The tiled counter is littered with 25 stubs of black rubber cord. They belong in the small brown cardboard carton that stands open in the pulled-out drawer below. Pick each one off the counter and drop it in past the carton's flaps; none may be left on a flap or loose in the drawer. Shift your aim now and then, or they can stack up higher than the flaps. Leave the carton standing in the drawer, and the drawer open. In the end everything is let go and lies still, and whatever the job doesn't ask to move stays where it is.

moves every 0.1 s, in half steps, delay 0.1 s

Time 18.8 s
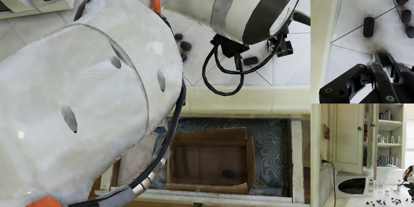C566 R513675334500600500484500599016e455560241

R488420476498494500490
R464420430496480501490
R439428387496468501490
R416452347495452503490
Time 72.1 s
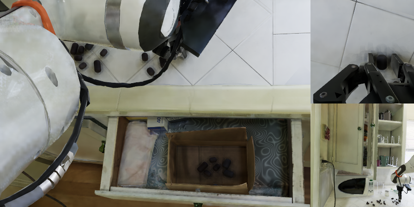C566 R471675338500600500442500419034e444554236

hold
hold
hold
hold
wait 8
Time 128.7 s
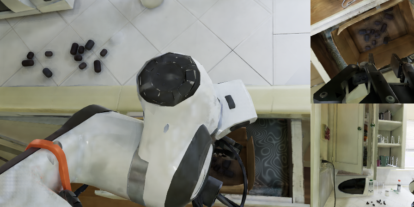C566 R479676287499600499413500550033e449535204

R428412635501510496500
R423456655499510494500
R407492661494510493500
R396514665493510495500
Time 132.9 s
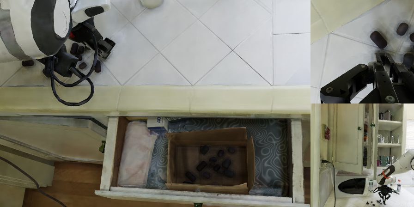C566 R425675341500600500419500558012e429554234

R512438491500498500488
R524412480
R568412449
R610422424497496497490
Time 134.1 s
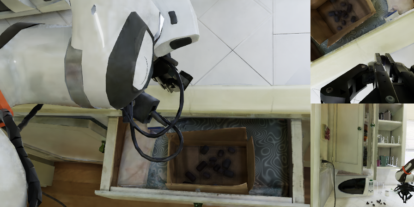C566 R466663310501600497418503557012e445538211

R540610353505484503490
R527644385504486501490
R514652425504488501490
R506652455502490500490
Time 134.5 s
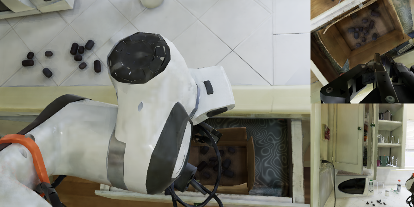C566 R473678290500600499416500554012e448536205

R506624480500490498490
R506598492499492496490
R508560498499492496490
R509530504502494498490
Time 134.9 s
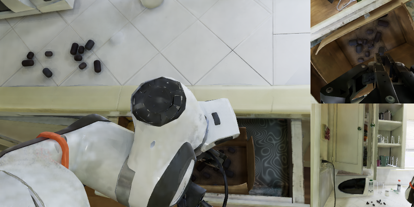C566 R472695285499600498415500553012e445541218

R510508506504494499490
R507498505504494501490
R506496501504494501490
R504498499502494500490
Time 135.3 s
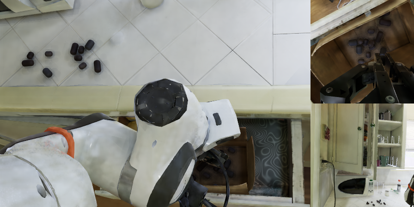C566 R473698286500600499415501553012e445543221

R503498497
hold
R499498496
R499500494
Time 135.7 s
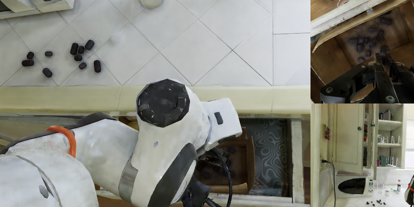C566 R474698286500600499414501551012e445543221

R499500494
R499500494
R499498496
hold
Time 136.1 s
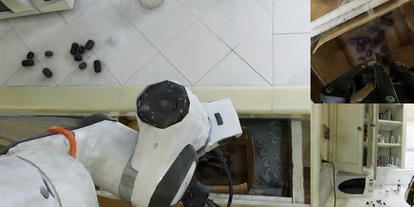C566 R474698286500600499414501551012e445543221

hold
hold
hold
hold
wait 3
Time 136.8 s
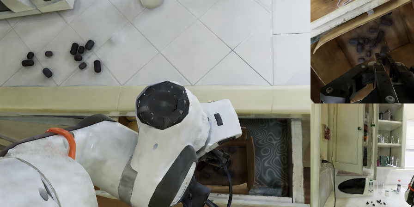C566 R474698286500600499414500551012e445543221

hold
hold
R500500500500500500521
R500500500500500500521
R500482500500500500520
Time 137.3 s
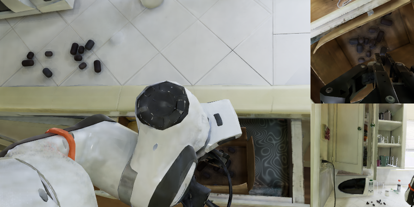C566 R474698286500600499414500551018e445542220

R500462500500500500511
R497416503500496500500
R490376502498494502500
R474342514499484504500
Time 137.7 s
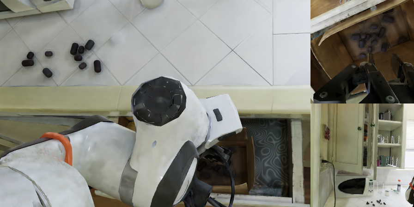C566 R475693287502600500412502548033e446540216

R461320527499476506500
R442336558499468506500
R427362586499462504500
R407414614496452501500
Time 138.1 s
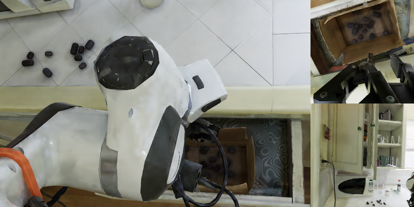C566 R470669292500600502406499535033e449534199

R394458631493446497500
R378494639493442497500
R366514641491444498500
R358524635491446498500
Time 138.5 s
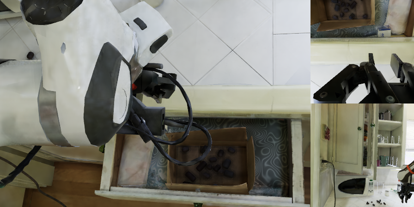C566 R454657308500600504400499509033e446535201

R353526630489450498500
R364532613492458500500
R375536598492466500500
R404552575492474502500
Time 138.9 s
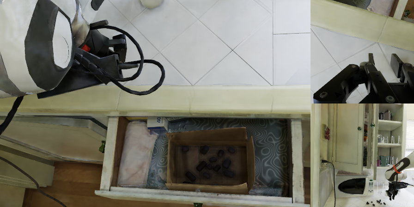C566 R433659324501600503401502485033e437540215

R429564555492482502500
R455570537493488504500
R473570525493494504500
R481560517495496503500
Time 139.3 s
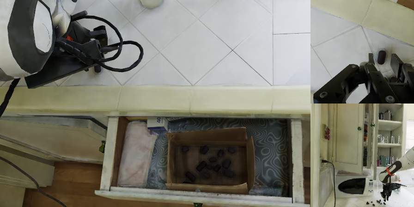C566 R424666330502600501403502476033e432545223

R485550514
R484542512
R484536510
R484528510499500506500
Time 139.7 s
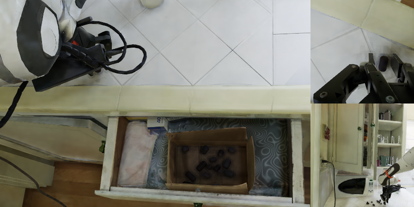C566 R424671330503600500403503475033e431547226

R484524510499500506500
R483520508499500506500
R486520509499500506500
R486520509499500506500
R486520509
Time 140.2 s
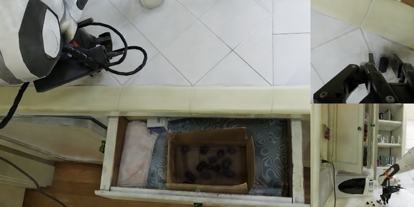C566 R423672330502600499403502475033e431548227

R488518509
R492512508
R496506509
R497500507
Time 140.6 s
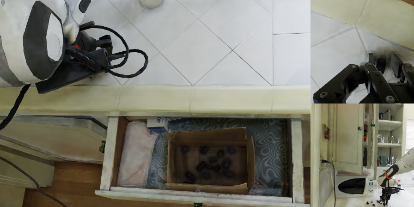C566 R422675330500600499403500475033e430549228

R499496504
R500496502
hold
R501498496
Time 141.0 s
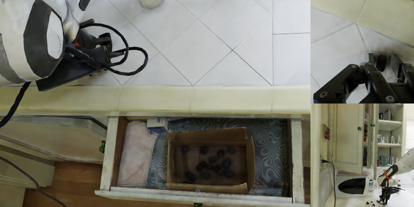C566 R422674331500600500403500475033e430549229

R501500496
R501500496
R501500496
R501500496
R501500496
R501500496
R501500496
R501500496
R501500496
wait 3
R500498498500500500467
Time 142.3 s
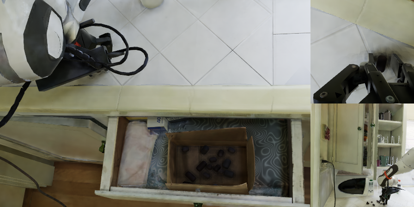C566 R422675331500600499403500475033e430549229

R500498498502500500467
R500498498502500500471
R500498498502500500481
R500482498502500500486
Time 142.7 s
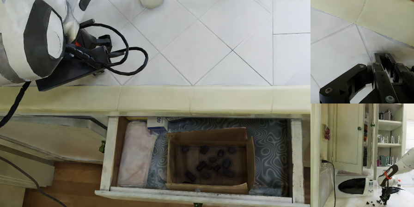C566 R422675331500600499403500475015e430549229

R500468498502500500486
R513438493500500500486
R525412484
R571414461
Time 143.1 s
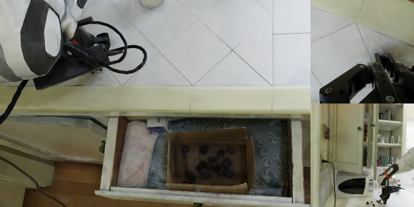C566 R422671331499600499403499475015e431548227

R612424442
R649454417
R665476397
R661490379
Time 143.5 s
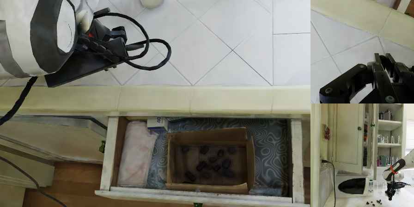C566 R437662325499600499403499476015e437542219

R652496373
R633502363506496499490
R621504355508496498490
R601536358508496498490
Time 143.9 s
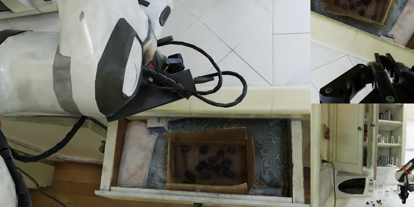C566 R462662307500600496403499476015e445537208

R584564366508498500490
R561608398508498500490
R544644424506498499490
R526652459505498497490
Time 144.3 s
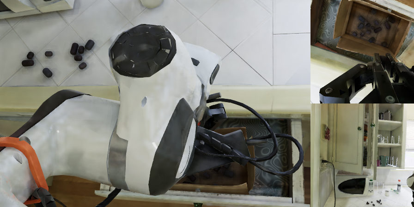C566 R475672288499600498403498476015e450535201

R517654486
R515626505503498493490
R515600513501498494490
R517560519
